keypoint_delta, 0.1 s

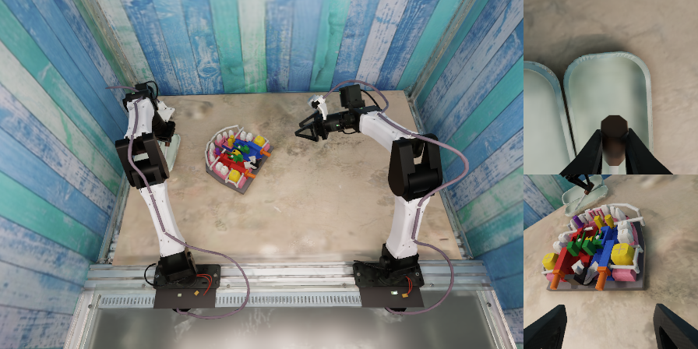R 115 768 622, -89 43 13, 31 39 87, 59. L -373 867 660, 2 99 16, 98 1 -18, 16. Camera 924, -2 86 50, 100 2 0

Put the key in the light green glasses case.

R500500500499498496501502504 L499531506498500498506500495
